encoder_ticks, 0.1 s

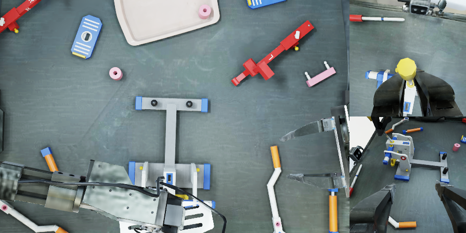R joints 7 -58 74 14 5 -13, -45 -209 185, -16 91 -39, 99 17 -1, 58. L joints -13 22 -11 -21 68 72, -175 -2 144, -36 -11 -92, -18 98 -5, 3. Camera 3 6 871, 3 -2 -100, 0 -100 2
2129,1390,2895,2202,2110,1900,58,1905,2297,1928,1808,2821,2869,3

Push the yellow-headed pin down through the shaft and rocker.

2129,1390,2895,2202,2110,1900,59,1924,2283,1947,1782,2817,2902,2
